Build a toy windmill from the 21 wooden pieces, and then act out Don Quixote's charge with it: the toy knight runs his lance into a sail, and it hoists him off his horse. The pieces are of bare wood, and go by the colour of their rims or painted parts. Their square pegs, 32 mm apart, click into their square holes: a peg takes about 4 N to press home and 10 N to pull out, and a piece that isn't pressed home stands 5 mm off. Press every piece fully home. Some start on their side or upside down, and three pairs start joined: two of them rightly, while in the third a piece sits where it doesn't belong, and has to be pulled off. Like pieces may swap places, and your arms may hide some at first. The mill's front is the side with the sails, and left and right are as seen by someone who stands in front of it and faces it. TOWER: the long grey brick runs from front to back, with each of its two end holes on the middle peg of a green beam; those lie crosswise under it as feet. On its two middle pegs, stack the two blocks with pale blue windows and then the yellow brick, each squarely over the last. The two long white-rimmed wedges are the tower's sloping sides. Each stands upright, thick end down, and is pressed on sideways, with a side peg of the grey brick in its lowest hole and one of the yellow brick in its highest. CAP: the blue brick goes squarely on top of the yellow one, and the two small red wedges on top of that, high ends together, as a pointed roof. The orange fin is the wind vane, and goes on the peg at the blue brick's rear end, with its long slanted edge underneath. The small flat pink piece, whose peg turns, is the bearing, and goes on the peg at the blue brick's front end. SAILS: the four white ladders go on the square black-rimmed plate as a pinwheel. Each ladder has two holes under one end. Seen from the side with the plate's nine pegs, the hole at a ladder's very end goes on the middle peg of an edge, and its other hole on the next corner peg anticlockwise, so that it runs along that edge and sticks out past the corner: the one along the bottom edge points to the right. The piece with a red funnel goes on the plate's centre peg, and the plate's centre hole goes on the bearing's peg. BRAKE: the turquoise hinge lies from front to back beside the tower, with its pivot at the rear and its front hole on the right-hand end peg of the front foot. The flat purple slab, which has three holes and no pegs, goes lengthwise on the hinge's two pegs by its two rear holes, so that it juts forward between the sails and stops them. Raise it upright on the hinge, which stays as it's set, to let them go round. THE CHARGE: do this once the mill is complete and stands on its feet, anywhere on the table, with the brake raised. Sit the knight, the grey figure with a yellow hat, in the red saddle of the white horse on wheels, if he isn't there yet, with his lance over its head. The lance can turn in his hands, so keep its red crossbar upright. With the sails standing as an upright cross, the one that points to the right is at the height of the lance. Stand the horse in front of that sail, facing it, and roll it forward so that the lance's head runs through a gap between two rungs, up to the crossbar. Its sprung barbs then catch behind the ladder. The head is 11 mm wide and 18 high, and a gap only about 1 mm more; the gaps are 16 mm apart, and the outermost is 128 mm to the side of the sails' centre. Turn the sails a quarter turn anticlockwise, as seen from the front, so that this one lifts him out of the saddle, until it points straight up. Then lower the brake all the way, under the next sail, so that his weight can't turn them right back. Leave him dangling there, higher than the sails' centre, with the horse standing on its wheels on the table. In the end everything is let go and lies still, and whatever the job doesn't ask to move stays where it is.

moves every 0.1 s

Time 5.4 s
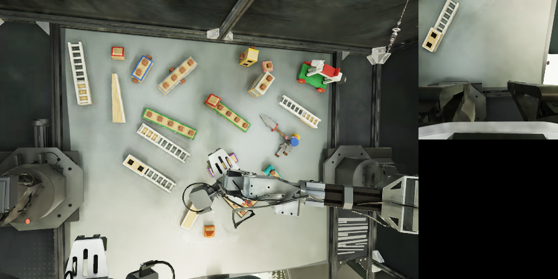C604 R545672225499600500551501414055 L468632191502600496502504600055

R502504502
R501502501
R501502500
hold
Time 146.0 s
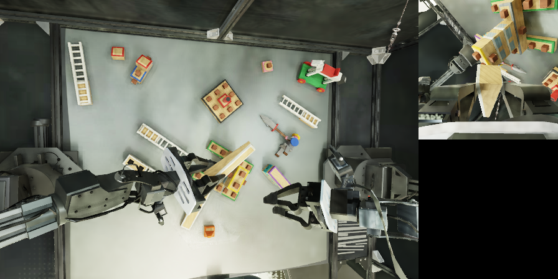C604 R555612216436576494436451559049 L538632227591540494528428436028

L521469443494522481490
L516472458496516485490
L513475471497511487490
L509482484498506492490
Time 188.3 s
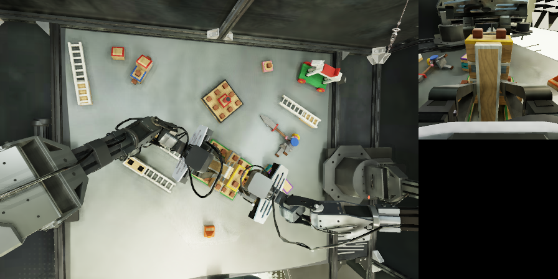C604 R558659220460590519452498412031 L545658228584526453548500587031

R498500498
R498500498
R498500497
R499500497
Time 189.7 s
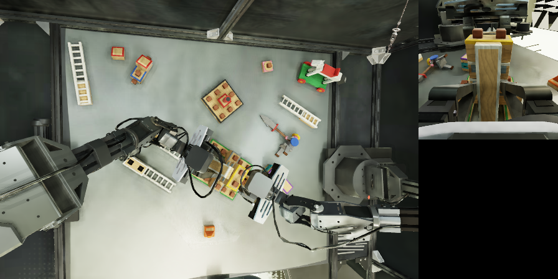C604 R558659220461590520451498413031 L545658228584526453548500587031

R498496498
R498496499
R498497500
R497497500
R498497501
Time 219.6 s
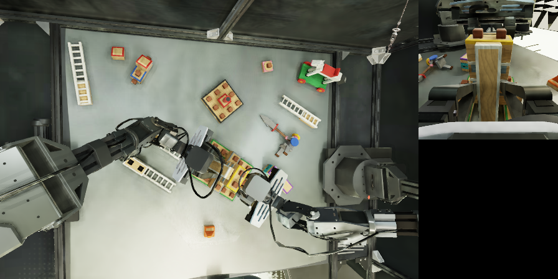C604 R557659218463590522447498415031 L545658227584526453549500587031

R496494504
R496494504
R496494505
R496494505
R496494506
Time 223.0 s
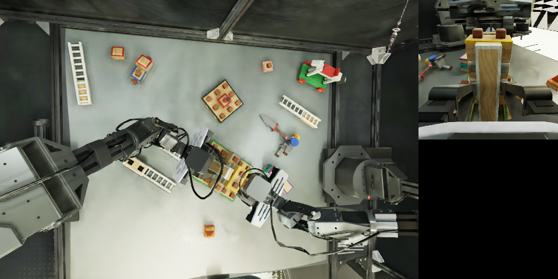C604 R557659218462590522448499415031 L545658227584526452549500587031

R503500498
R502501498 L500499502
R501500498 L500500503
R501501498
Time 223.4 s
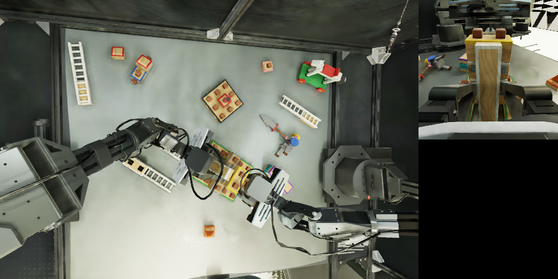C604 R558659217463590522447499415031 L545658226584526452549500587031

hold
hold
hold
hold
L500499502
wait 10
R500499501
R499499501
R499498502501501499490
R499497503
R498496503502501500490
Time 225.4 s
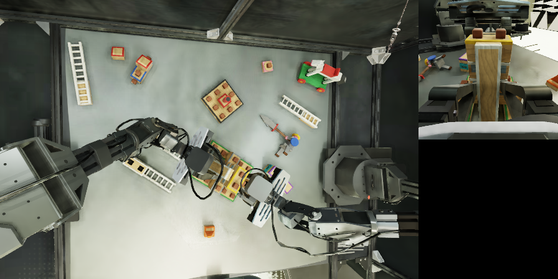C604 R559660218464591523447500415031 L545658227584526452549500587031

R496495502
R495495500
R496496499
R495495500
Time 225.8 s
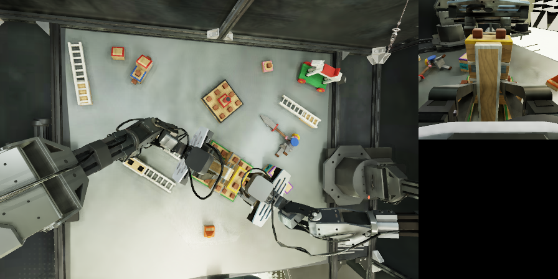C604 R559659218465591523446501416031 L545658227584526452549500587031

R495495500
R496497500
R498499500
hold
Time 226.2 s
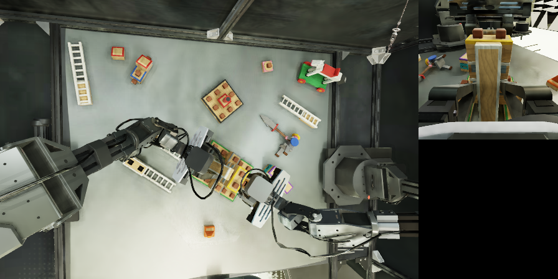C604 R558658218464590524446500416031 L545658227584526453549500587031

hold
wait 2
R501500500501501499490
hold
R501501500
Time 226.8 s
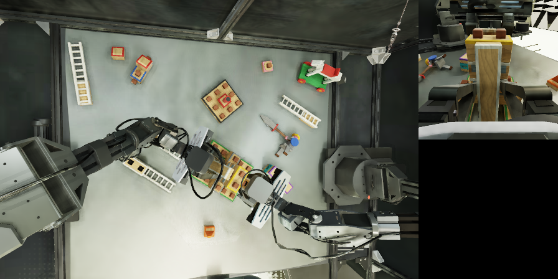C604 R558658218464590524446501416031 L545658227584526453549500587031

R500502501
R499502501
R498502502
R498501501
R498501500500500500490
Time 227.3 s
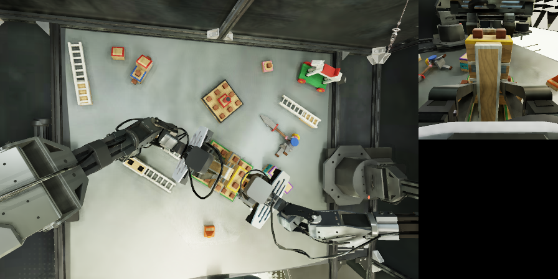C604 R558658218464590524446501416031 L545658227584526453549500587031

R500502501499499499490
R501503502497499499490
R501502504499500499490
R502501507502503499490
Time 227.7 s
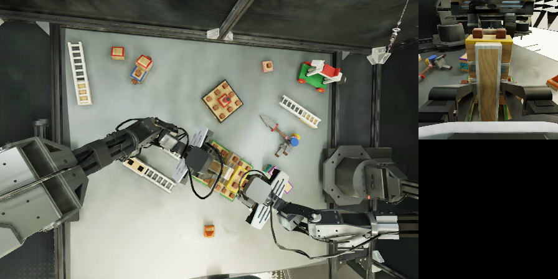C604 R557658217464591522448500415031 L545658227584526453549500587031

R501500505504503500490
R500498503505502501490
R499500500502500500490
R499502498498498500490
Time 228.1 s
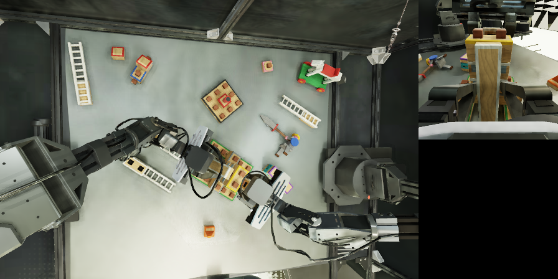C604 R558657218464589526445503416031 L545658227584526453549500587031

R497502502
R497502506499501499490
R497502510 L502500498
R496502509 L504500497
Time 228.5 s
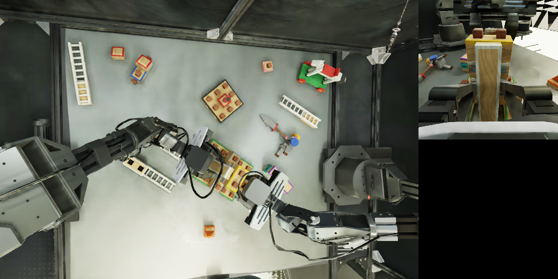C604 R557658217464590524447501415031 L545658227584526453549500587031

R500500500500500500490 L500500500
R500500500 L500500500
hold
R500500502
R498500503
R497500503
R497500504
R495500504
R495500504
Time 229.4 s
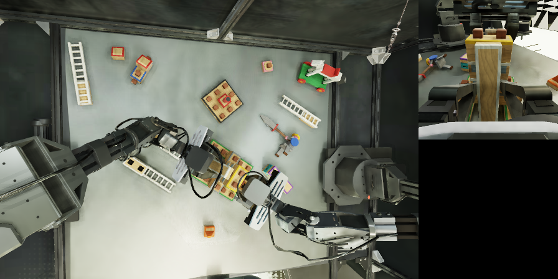C604 R556658217464590524447501415031 L545658227584526453549500587031

R495500504
R495500504
R495500504
R495500504
R496500504
R495499504
R496499504
R496499504
R496499505
R496499505
R495499505
R495499505
R495499504
R496500505
R495499505
R495498504
R495498505
R496498505
R496498506
R496499506
R496499507
R496500507
R495500506
R495500507
R495500506
R495500506
R495500506
R495499505
R495499504
R495499505
R495498504
R496499505
R495498505
R495497505
R495497505
R495496506
R495496506
R495497506
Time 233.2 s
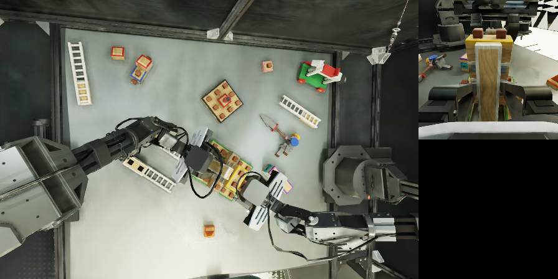C604 R556658217465591523447501415031 L544658227584526453549500587031

R495496508
R495496508
R495497508
R496497508
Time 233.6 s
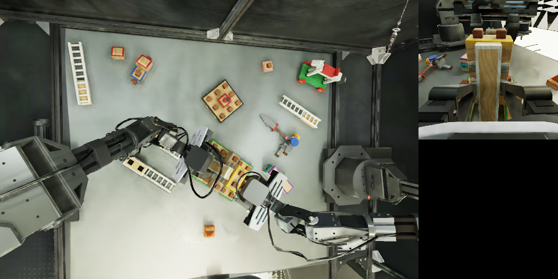C604 R556658217465591523447501415031 L544658227584526453549500587031

R496498509
R495498510
R496499510
R495498509
R496499509
R496499509
R496500508
R496500508
R496500508
R496500507
R496501506
R496501506
R497501506
R497500505
R497500504
R497500504
R497500504
R497499503
R497499503
R497498503
R497498503
R496498503
R496497503
R496497503
R496497504
R496496504
R496496505
R495496506
R495495506
R495496507
R495496508
R495496508
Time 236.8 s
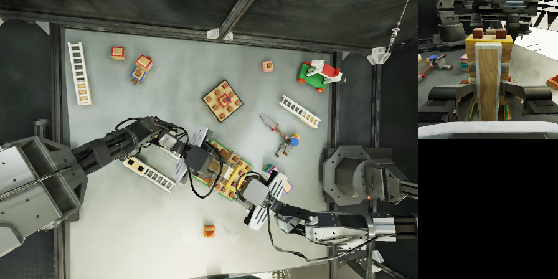C604 R556658217465591523447501415031 L544658227584526453549500587031

R495496508
R495496509
R495496509
R495497510
R495496509
R496497509
R496497510
R496498510
R496498510
R496499510
R496499509
R496499509
R496500509
R496500508
R497501508
R497501507
R497501507
R498501507
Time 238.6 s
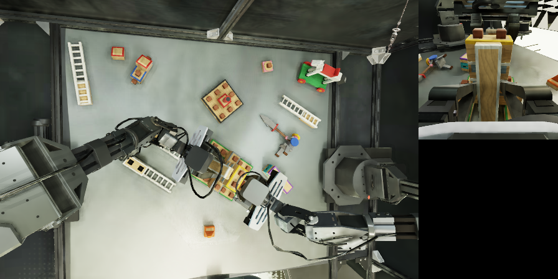C604 R556658217465591523447501415031 L544658227584526453549500587031

R498501506
R498500505
R498501504
R499500504
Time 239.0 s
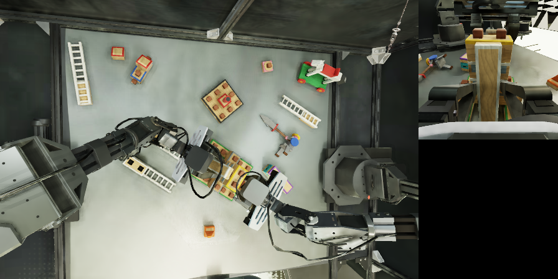C604 R556658217465591523447501415031 L544658227584526453549500587031

R499500504
R498499503
R498499504
R498499503
R498499503
R498498503
R497497503
R498497504
R497497504
R497496504
R497496505
R497495505
R496496505
R495496506
R494495508
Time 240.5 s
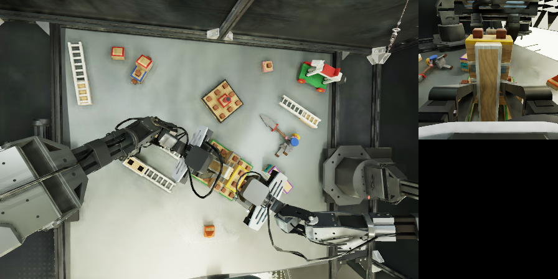C604 R556658217465591523447501415031 L544658227584526453549500587031

R494495508
R494495508
R494495509
R494496510
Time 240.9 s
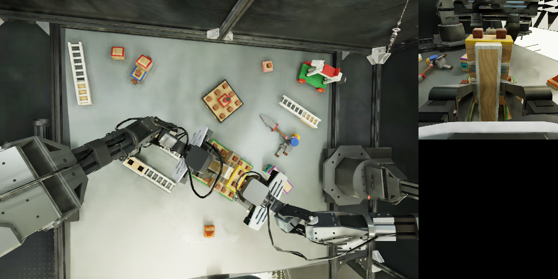C604 R556658217465591523447501415031 L544658227584526453549500587031

R494496510
R495496510
R495496510
R495497511
R495497510
R495498510
R495498510
R495498510
R496499510
R495499509
R496500510
R497501508
R497500508
R497500507
R497500507
R498501506
R498501505
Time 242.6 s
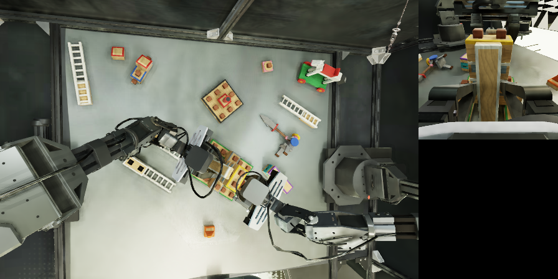C604 R556658217465591523447501415031 L544658227584526453549500587031

R499501505
R499501504
R499501504
R498500504
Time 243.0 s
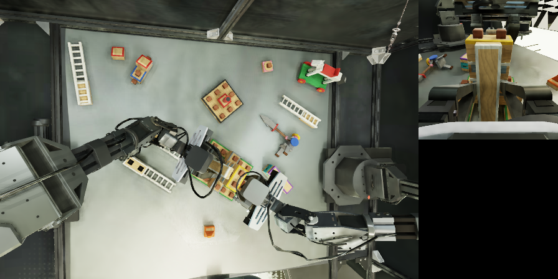C604 R556658217465591523447501415031 L544658227584526453549500587031

R498500503
R498499503
R498499503
R498498503
R498498503
R497497502
R497497503
R497496504
R496496503
R496495504
R495495505
R494495506
R493495507
R493495508
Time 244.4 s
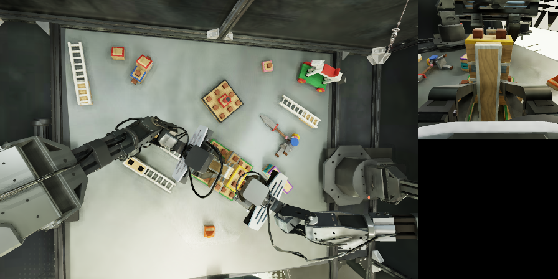C604 R556658217465591523447501415031 L545658227584526453549500587031

R493495508
R493496509
R494496509
R494495509
R494495509
R494496510
R495497510
R495496510
R495497510
R495498510
R500500500500500500490
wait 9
R501499500
hold
R503500499
R503499498
R504499498
R505500498
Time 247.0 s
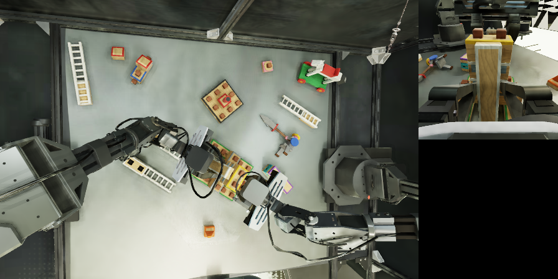C604 R556658217465591523448502415031 L545658227584526453549500587031

R505500499
R504499499
R503499500
R503499500
R504499500
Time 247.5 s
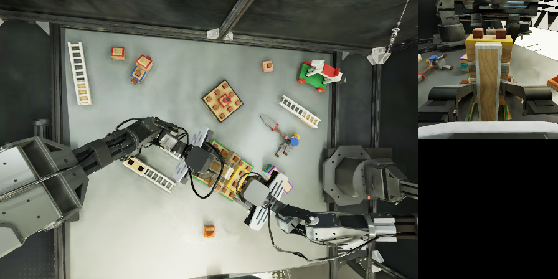C604 R557658217465591523448502415031 L545658227584526453549500587031

R503499499
R502500499
R502501499
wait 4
R500501500
R501501501
R501502502499502500490
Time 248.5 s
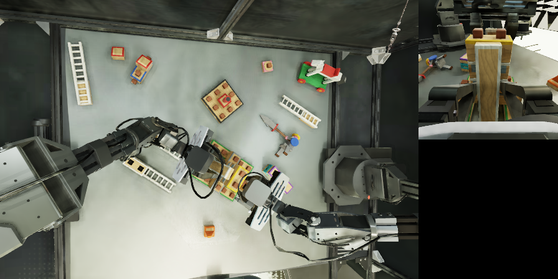C604 R558658217465591523447502415031 L545658227584526453549500587031

R501503503
R501503504499503501490 L500500500500501501490
R502503504 L500500500500502501490
R502502505
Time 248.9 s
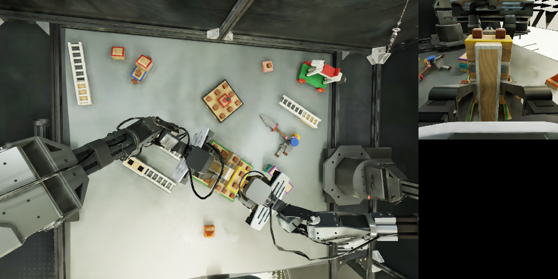C604 R558659216465591523446500416031 L545658227583526452550500586031

R501501505 L500500501500501501490
R500501505 L501499501500502500490
R500500504
R500500505 L500500501500502501490
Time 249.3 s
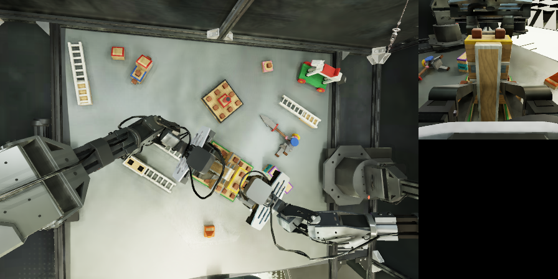C604 R558659216465591523446500416031 L545658226582527450552500585031

R500501505
R499500505 L500499502501502500490
R500500504
R500500502
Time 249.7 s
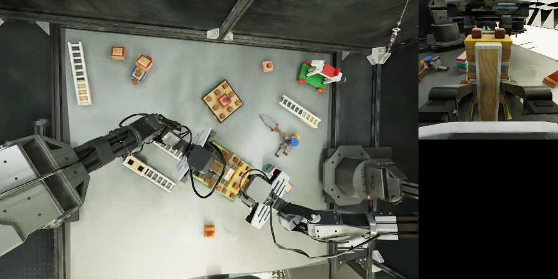C604 R558659217465591523445500416031 L545658227581527448554500584031

hold
hold
hold
hold
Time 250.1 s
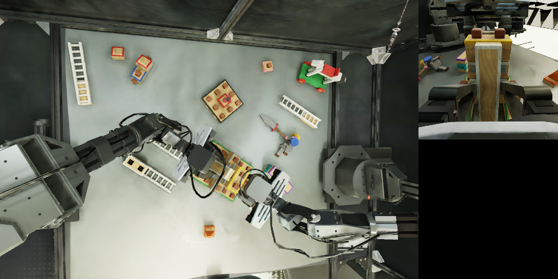C604 R558659217465591523445500416031 L545658227581527448554500584031

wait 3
L501500500
hold
L500501500
R500500499 L500500499500500501490
L500502499
hold
hold
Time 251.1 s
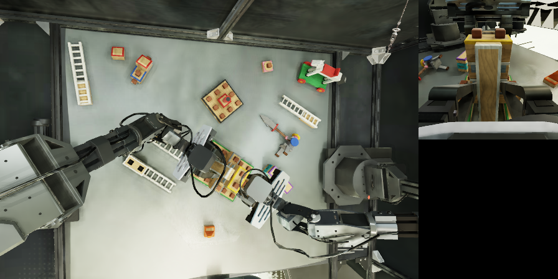C604 R558659218465591523445500416031 L545658227581528448554500584031

hold
hold
hold
hold
hold
R499500499
hold
R498500500
R498500500
R498500500
R498500500
R498500500
R498500500
R498500500
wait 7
R500500501
hold
hold
R500500502
R499500502
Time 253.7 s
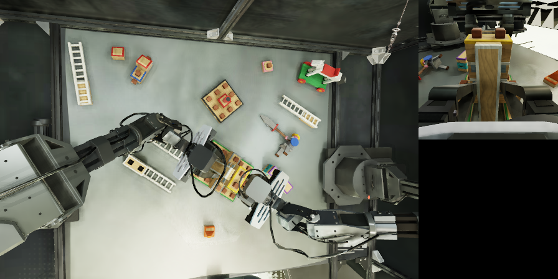C604 R558659217465591523445500416031 L545658227581528448554500584031

R499500502
R498500502
R498500502
R497500502
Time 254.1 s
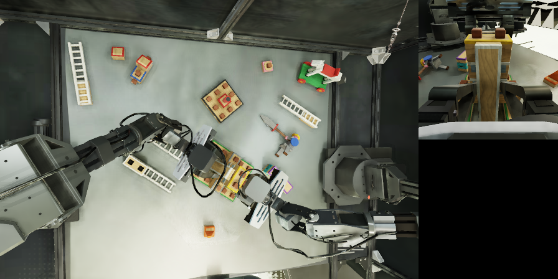C604 R558659217465591523445500416031 L545658227581528448554500584031

R500500500
hold
hold
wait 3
R501500501
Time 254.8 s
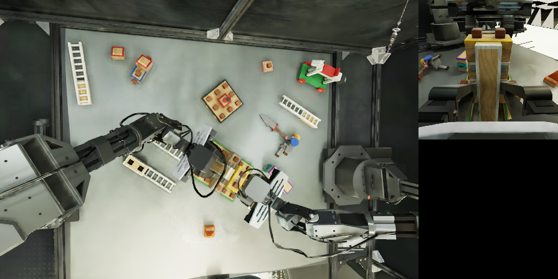C604 R557659217465591523445500417031 L545658227581528448554500584031

R502501501
R503500501
R503500501501500499490
R502500500
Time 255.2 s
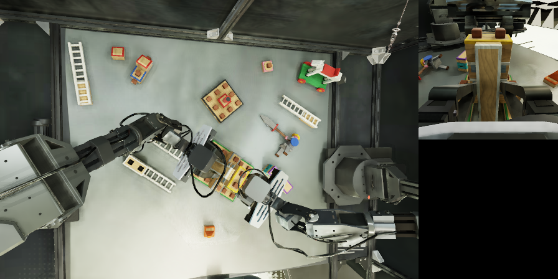C604 R558659218465591524445501416031 L545658227581528448554500584031

R503500500
R502499499
R502500499
R502500499
R502500498
R502500499
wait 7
R499499500
R499499500
R499499500
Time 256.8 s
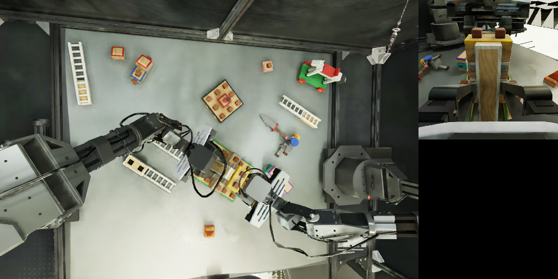C604 R559659218466591524445502417031 L545658227581528448554500584031

R498499500
R497498500500500501490
R496498499
R496497499
R495496499
R495496499
R494496499500499502490
R494496499
R494495499
R494495499
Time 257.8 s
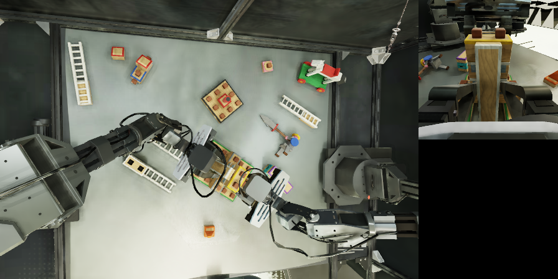C604 R558659218466591524445501417031 L545658227581528448554500584031

R494495499
R494495499
R495496499
R495496499
R496497499
R496498500
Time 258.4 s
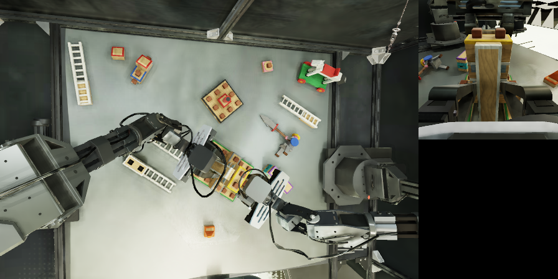C604 R558658218465591524445501417031 L545658227581528448554500584031

R497498500
R498499501
R498499501
R498499501
R498499501
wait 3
R500500500
R500501500499500501490
R502502501
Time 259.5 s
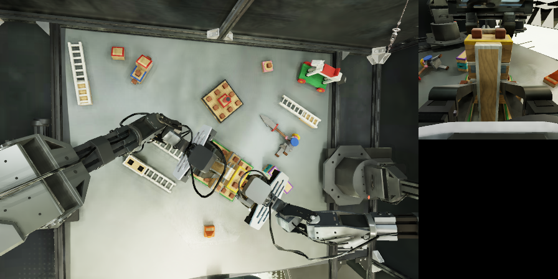C604 R557658217464590523445500416031 L545658227581528448554500584031

R502502501
R505503501
R505504502
R505503502
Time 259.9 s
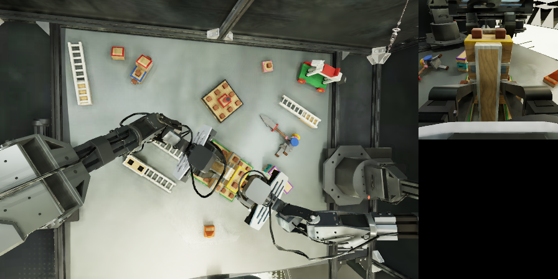C604 R557658217463590523446499416031 L545658227581528448554500584031

R506504502499502499490
R506504502
R505503502
R506504502
R506504502
R506503502
R505503502
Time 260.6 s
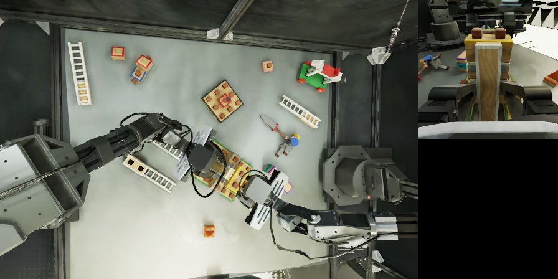C604 R557658217463590523445499416031 L545658227581528448554500584031

R505503502
R503502501
R503502501
hold
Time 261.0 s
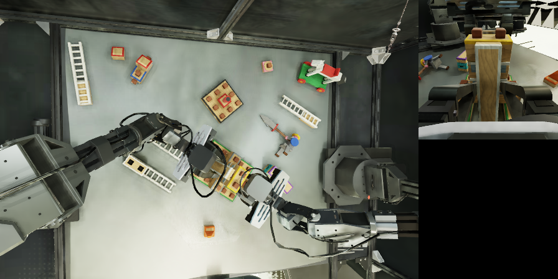C604 R558659218464591523444499417031 L545658227581528448554500584031

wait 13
R500501499
hold
R500501499
R500501498
R500501498
R500501498
hold
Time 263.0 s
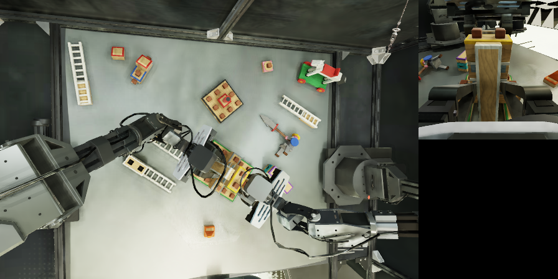C604 R558659218464591523444499417031 L545658227581528448554500584031

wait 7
L500500499
L501499498500501500490
L501499496
L501499496
L502500494500502500490
L503498495
